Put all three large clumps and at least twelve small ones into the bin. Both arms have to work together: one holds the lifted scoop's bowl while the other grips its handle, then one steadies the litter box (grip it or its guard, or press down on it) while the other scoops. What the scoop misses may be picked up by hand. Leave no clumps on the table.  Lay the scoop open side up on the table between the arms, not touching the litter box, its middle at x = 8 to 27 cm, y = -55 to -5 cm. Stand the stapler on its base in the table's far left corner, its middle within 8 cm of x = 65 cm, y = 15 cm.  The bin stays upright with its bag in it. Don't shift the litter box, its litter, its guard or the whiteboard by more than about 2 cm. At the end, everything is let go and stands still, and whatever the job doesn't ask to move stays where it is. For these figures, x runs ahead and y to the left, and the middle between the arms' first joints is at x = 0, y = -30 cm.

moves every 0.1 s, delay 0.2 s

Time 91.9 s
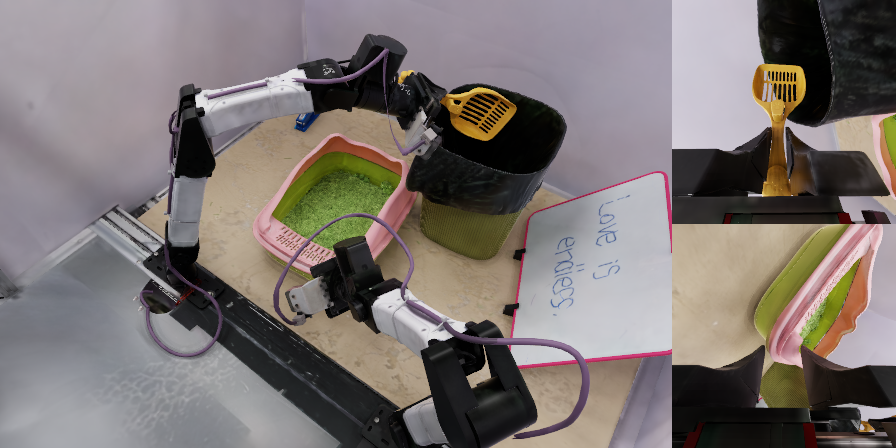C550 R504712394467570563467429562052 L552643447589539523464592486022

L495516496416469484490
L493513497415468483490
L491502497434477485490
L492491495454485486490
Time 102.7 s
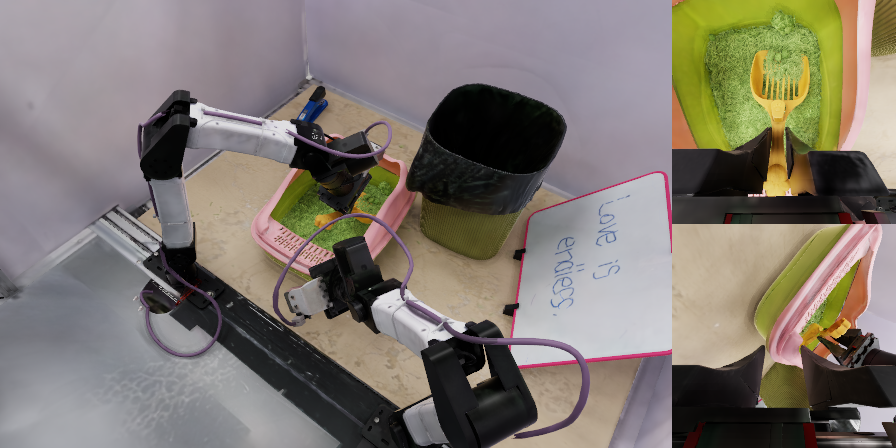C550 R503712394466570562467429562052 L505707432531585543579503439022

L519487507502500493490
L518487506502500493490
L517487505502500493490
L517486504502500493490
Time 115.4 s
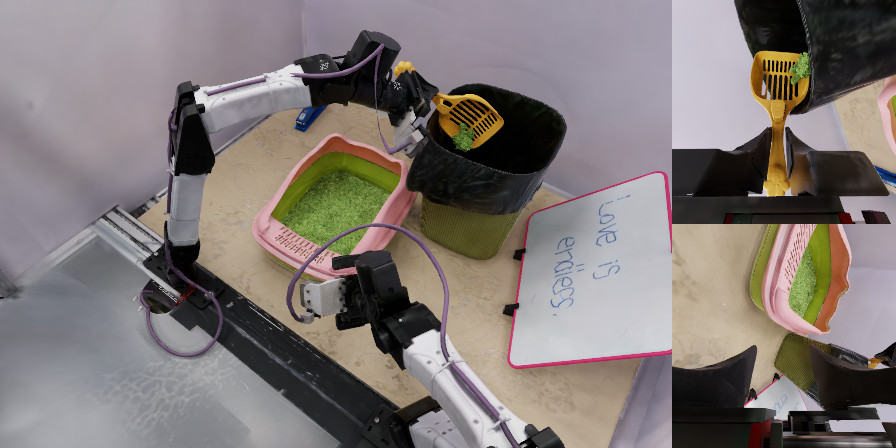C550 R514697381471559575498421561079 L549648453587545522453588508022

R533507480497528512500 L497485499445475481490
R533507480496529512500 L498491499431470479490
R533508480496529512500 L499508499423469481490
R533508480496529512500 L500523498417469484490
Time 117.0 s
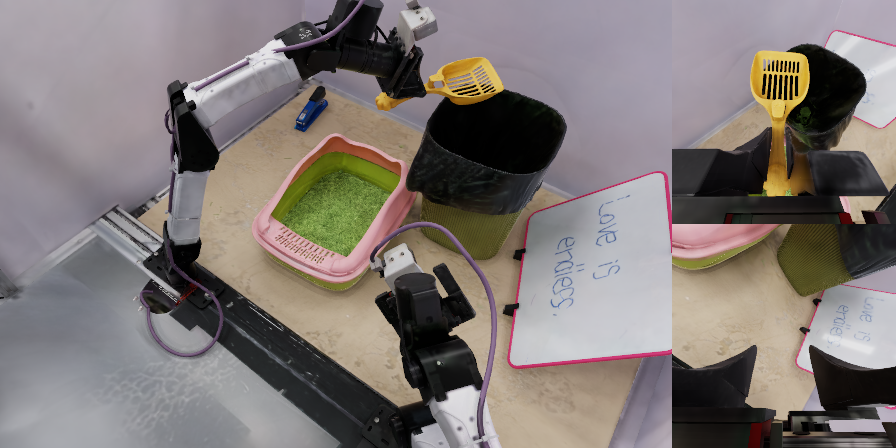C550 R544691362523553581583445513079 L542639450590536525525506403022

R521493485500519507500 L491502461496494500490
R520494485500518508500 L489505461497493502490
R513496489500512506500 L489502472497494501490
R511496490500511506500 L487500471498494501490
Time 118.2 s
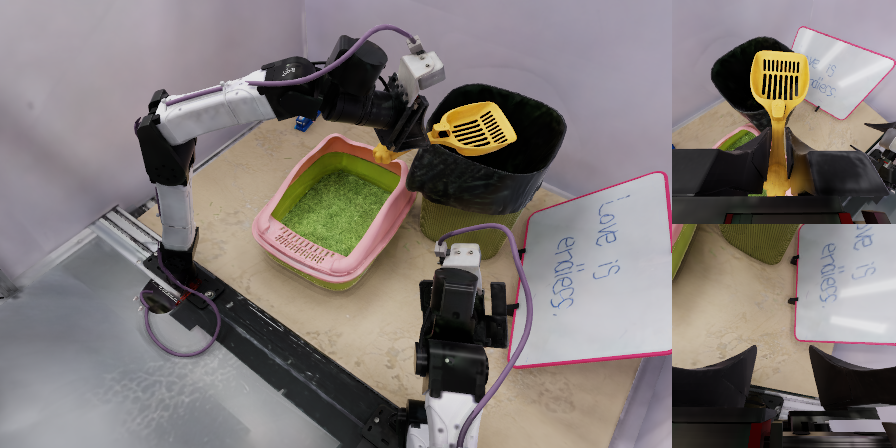C550 R558688352545558568589465470079 L538638411588539526527503404022

R509497492499510509500 L493498472496495497490
R512496490500513509500 L495499468496495497490
R513496489500514510500 L497511464496496496490
R512496489500513510500 L500523469495496496490
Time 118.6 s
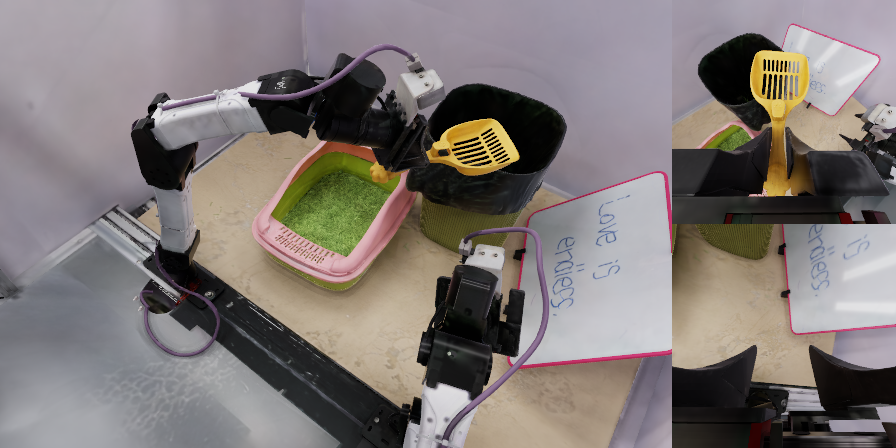C550 R563686349550560562586472457079 L537638399589539525527502404022

R511496490500512510500 L502531478496495497490
R510496491500512510500 L501533483496495496490
R509497491501511510500 L499527484495496494490
R510496491501512510500 L497527484495496493490
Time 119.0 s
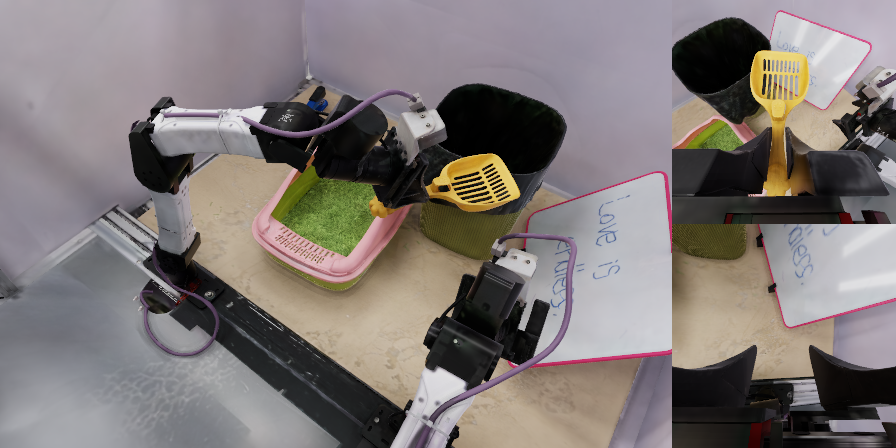C550 R568685345555564553579480443079 L537647388588541524526502403022

R507497493501509508500 L497515489495496493490
R506497494500508508500 L498516489495496493490
R507497494500509508500 L498519489496496493490
R510496491501512509500 L497530486496496495490
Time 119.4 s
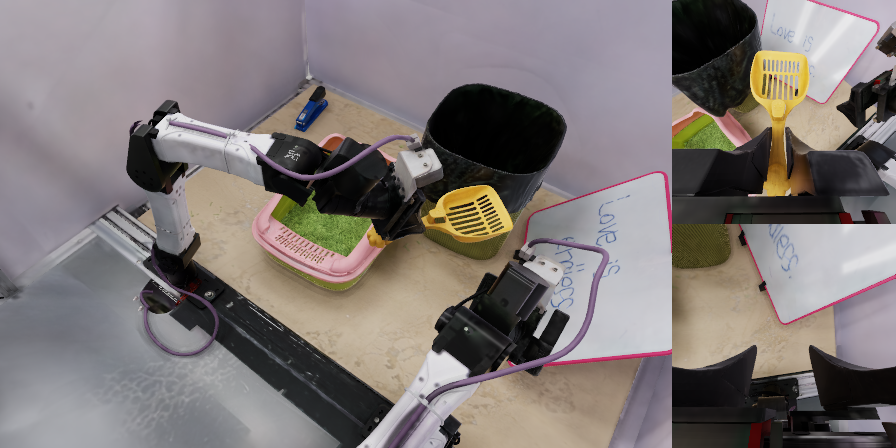C550 R572684343557567547572487432079 L536659382588542524526501403022

R509497492501510508500 L497524488497496496490
R507497492501509508500 L498524488496496495490
R507497493501509508500 L499527488496496495490
R508495492501510509500 L498539486496496496490
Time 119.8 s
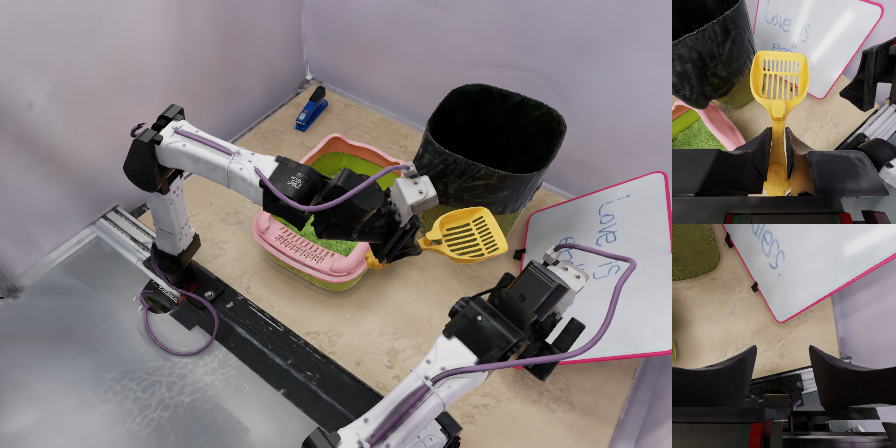C550 R575683340557571541564493424079 L535668377588541524526500403022

R506497494500508507500 L498532489497497497490
R504498495500506506500 L501533490497497497490
R501499496500504505500 L503538492497497497490
R502497495500505505500 L502550492497497498490
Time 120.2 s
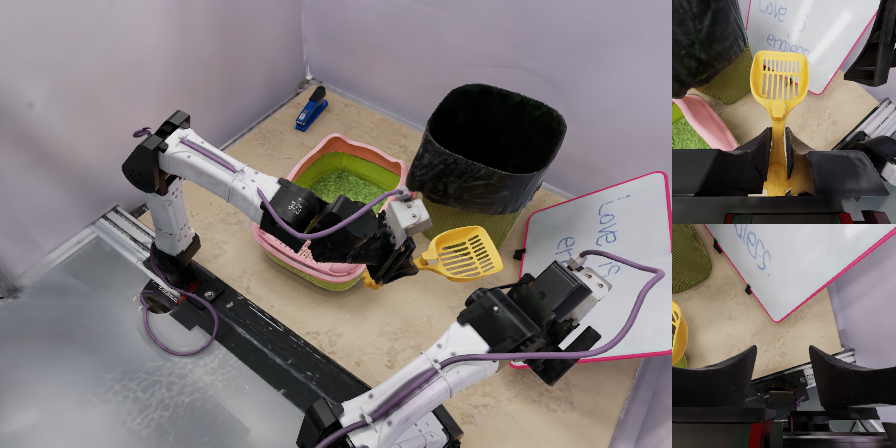C550 R578682338557574536556497417079 L534676373589540523526498403022

R502497496500504504500 L501544493498497499490
R500498498500502503500 L501543495498497498490
L502540498497497497490
R498499499 L501547500497497497490
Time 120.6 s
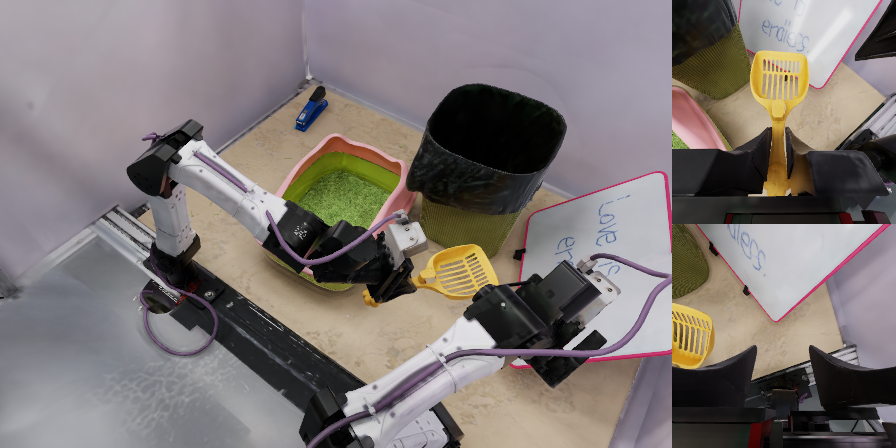C550 R579682337556575534552500415079 L535688371589540523526498403022

R498499499 L500541500498497498490
R498499499 L499543501498497499490
L498541502498497498490
L497546502498497498490
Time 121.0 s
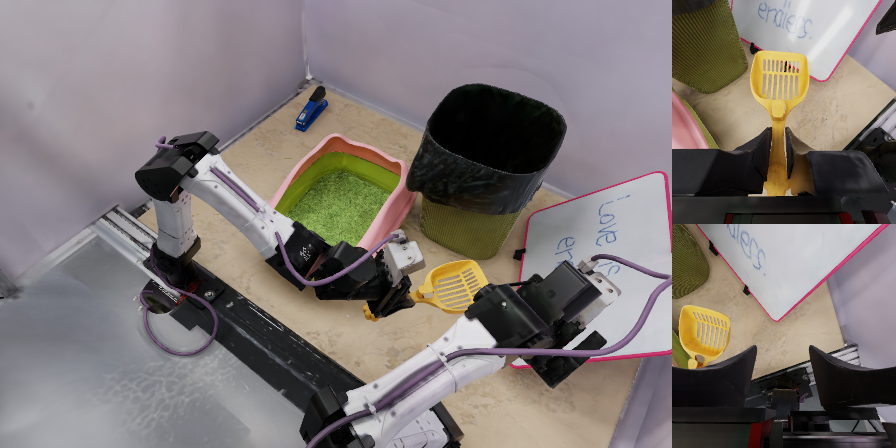C550 R579682337556576534552500415079 L535699370589540523526497403022

L496543503
L496539504500497500490
L496530504
L495527504499497500490
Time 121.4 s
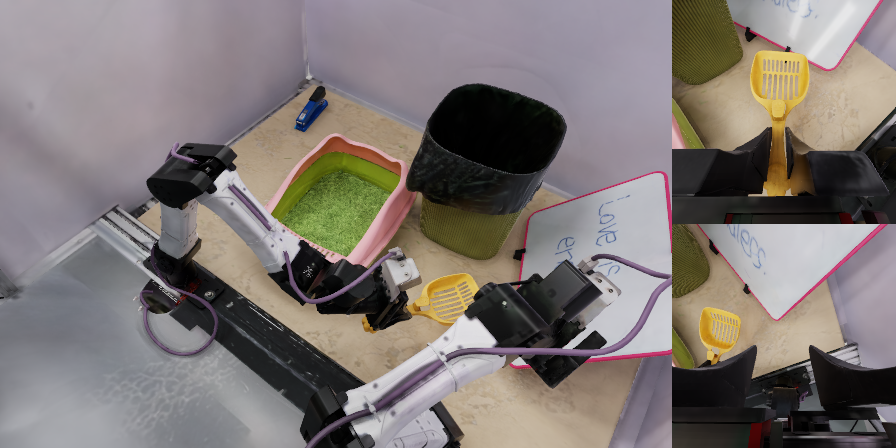C550 R578682337555576534552500415079 L535711370589541523526497404022

L493528505
L492526506500497502490
L492524506
L492522506501498502490
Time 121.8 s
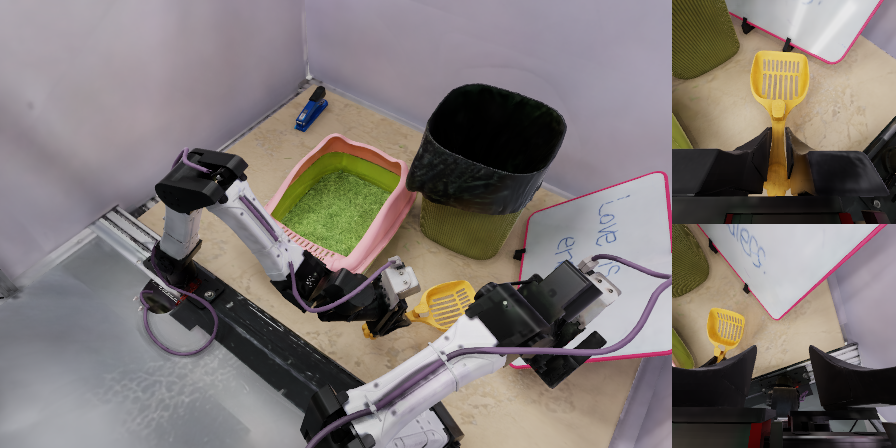C550 R578682337555577534552500415079 L535716370589540523526497404022

L491522507501498502490
L490522507501498503490
L489523508502498504490
L490520507502498503490
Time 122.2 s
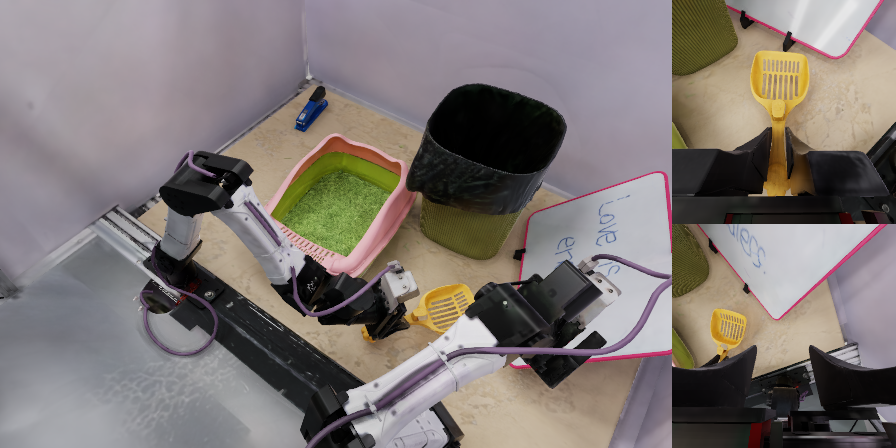C550 R578682337555577534552500415079 L535719370588541523526497404022

L490518507501498503490
L491516507501498503490
L491514507501498502490
L491514506501498502490
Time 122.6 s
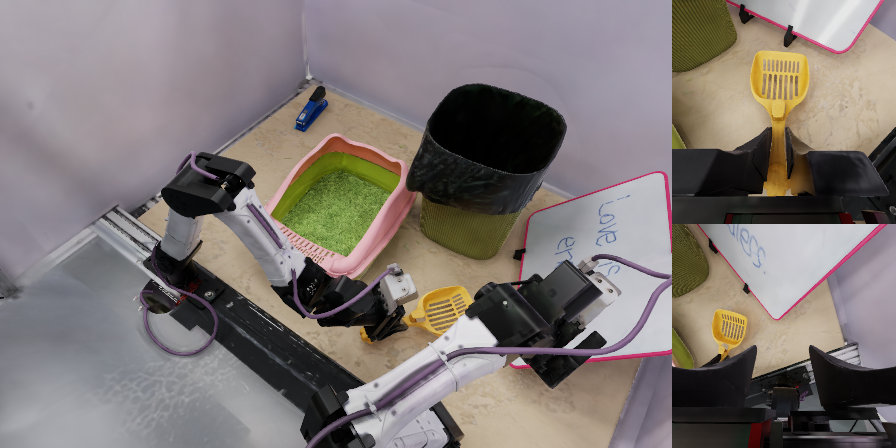C550 R578682337555577534552500415079 L535721370588542523526498404022

L491514506501498502490
L493512506501498502490
L496507504
L499502503
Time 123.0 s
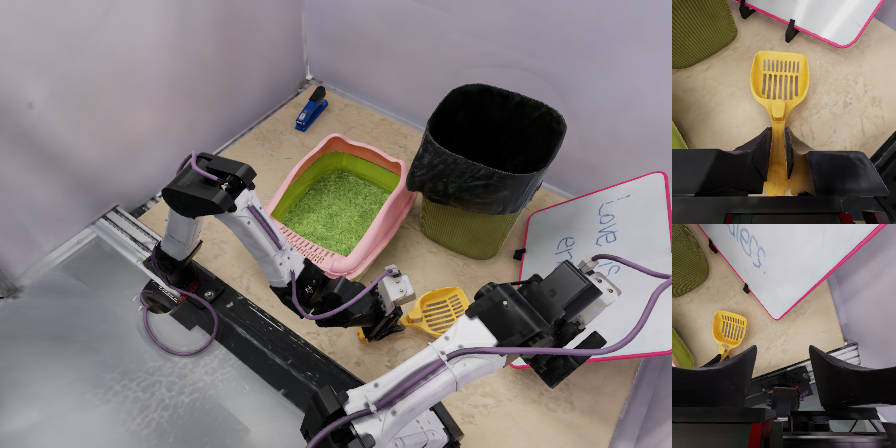C550 R578682337555577534552500415079 L533724371587543524526499404022

hold
hold
hold
hold
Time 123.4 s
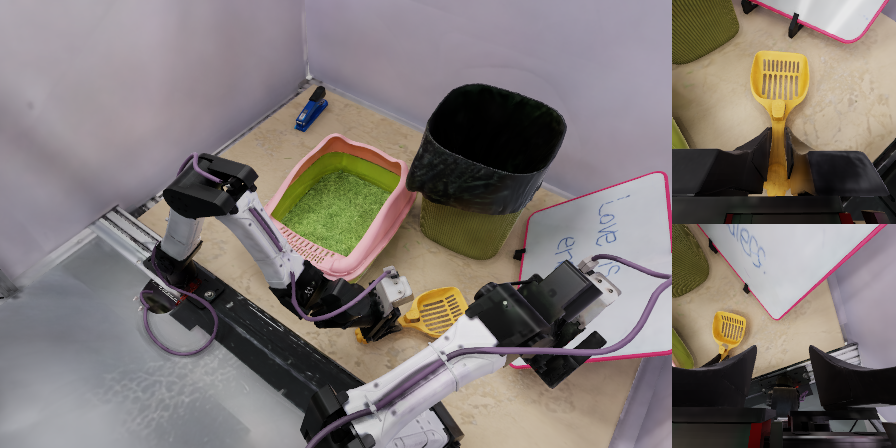C550 R578682337555577534552500415079 L532725372587543525528499404022

L500500500500500500539
L500500499500500500539
L500500499500500500535
L500500500
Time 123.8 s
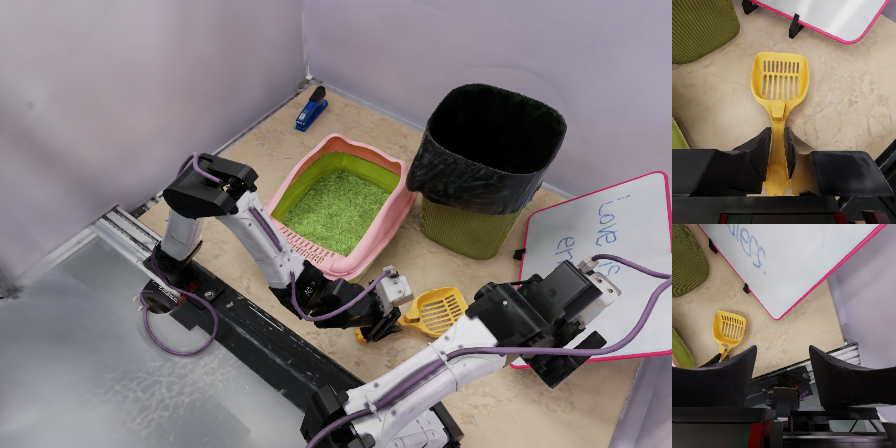C550 R578682337555577534552500415079 L533725372587543525528499404040

L499491500
L499482500
L498462500500500502500
L498442500499500503500
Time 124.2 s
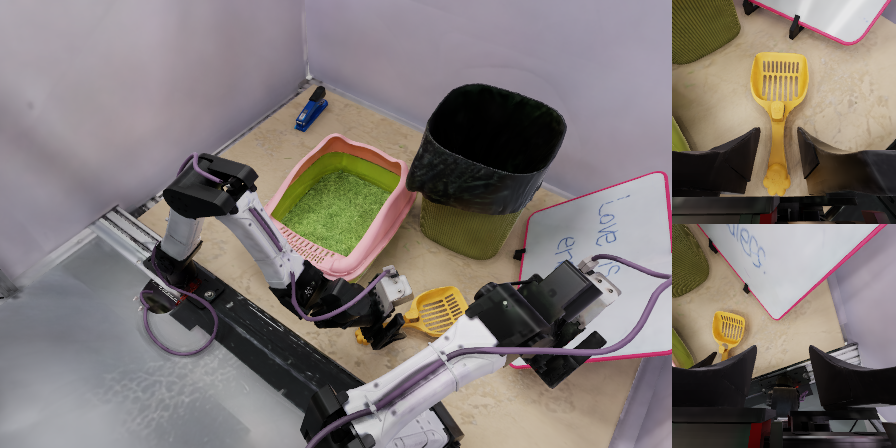C550 R578682337555577534552500415079 L532725372587543525528499404059

L500418498497500504500
L502429497497500502500
L495434498497501507500
L487446499498502513500
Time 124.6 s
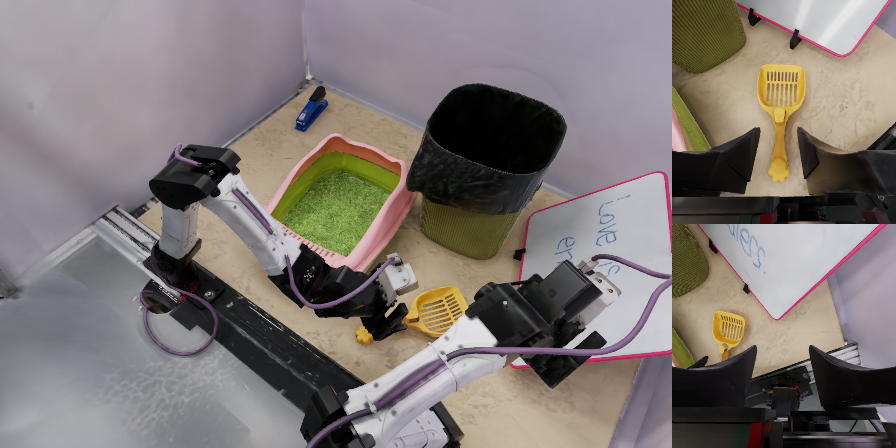C550 R578682337555577534552500415079 L533711372586544526529499404059

L484443499498502517500
L485443500497502514500
L482452502498502512500
L481475505499502510500
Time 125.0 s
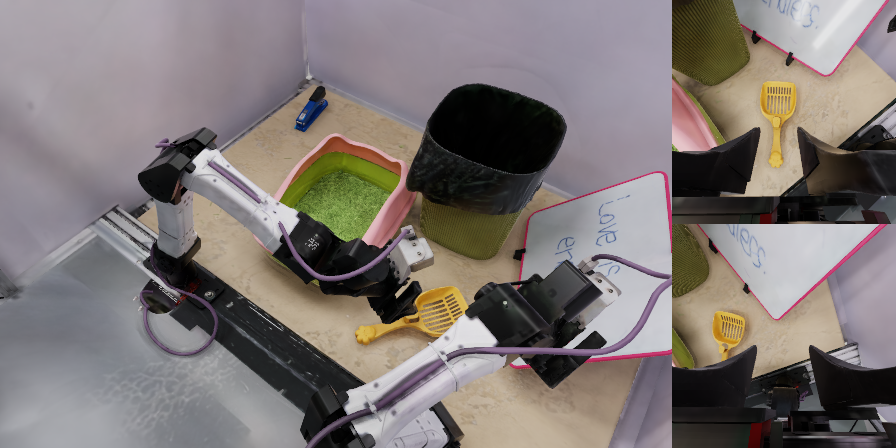C550 R578682337555577534552500415079 L535694370583550525530498404059

L483490506500502509500
L487493505500502506500
L491489503499501503500
L495485502
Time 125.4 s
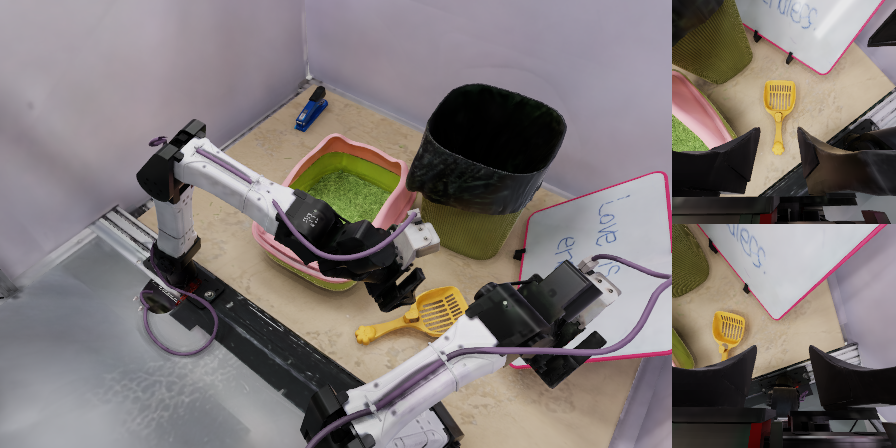C550 R578682337555577534552500415079 L532687370579557524529500404059

L496484501
L498484501498501498500
L498487501
L499490501
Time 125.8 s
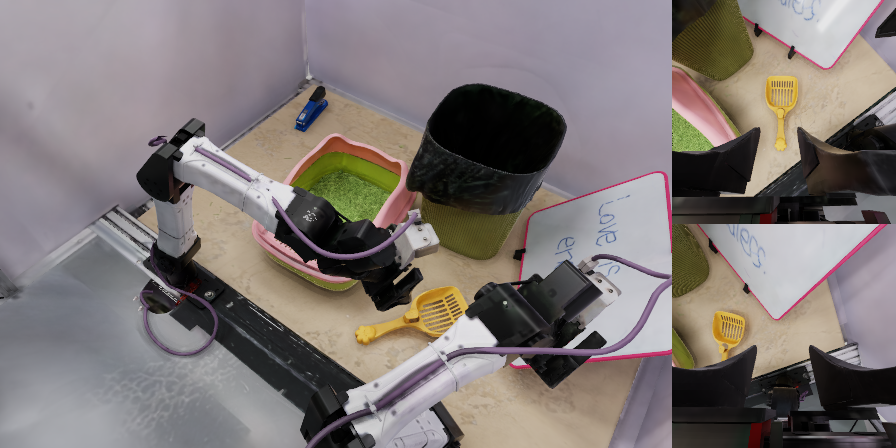C550 R578682337555577534552500415079 L530687370577559524529501404059

L500496500
hold
L501502499
L501502500
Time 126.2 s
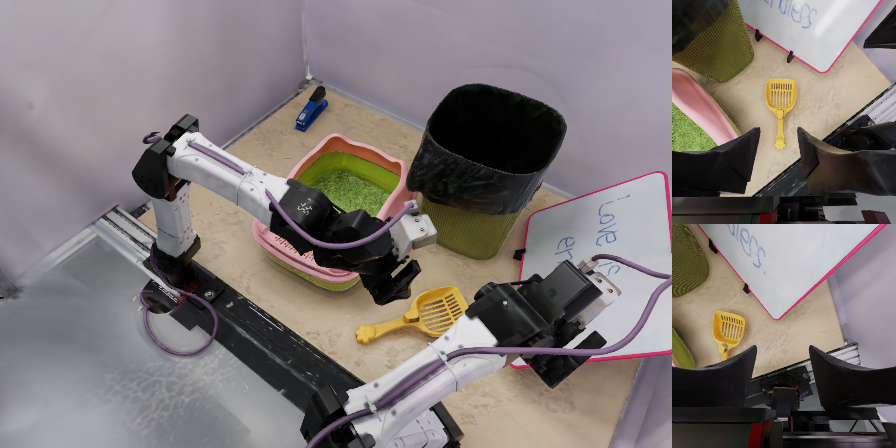C550 R578682337555577534552500415079 L530684371578558523528499404059

L501502500
L501502500
L501502500
L501502500
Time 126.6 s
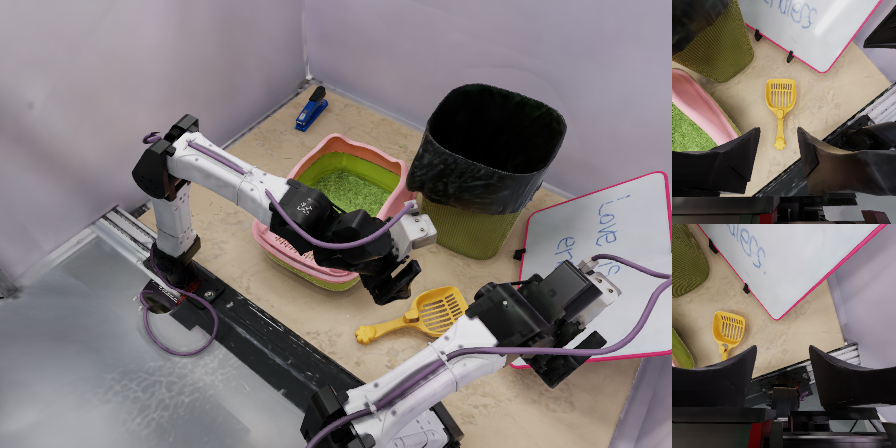C550 R578682337555577534552500415079 L530684370578558523528499404059

L501502500
L501502500
L501502500
L501502500
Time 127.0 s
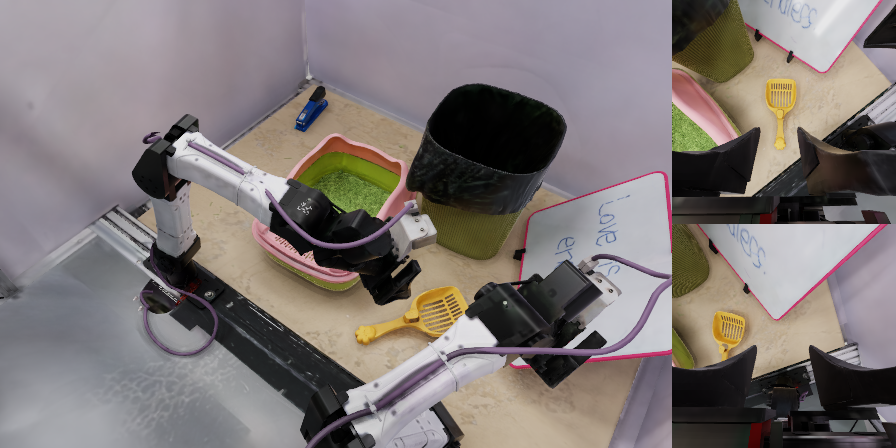C550 R578682337555576534552500415079 L530684370578558523528499404059

L501502500
L501502500
hold
hold
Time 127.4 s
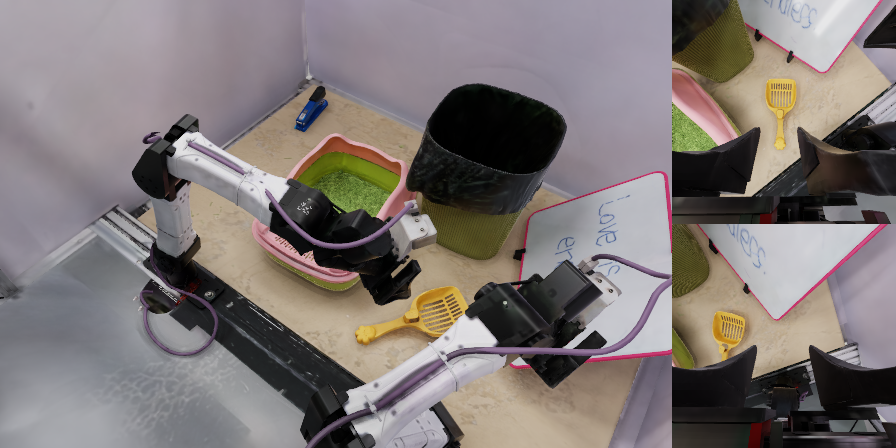C550 R578682337555576534552500415079 L530684371578558523528499404059

done
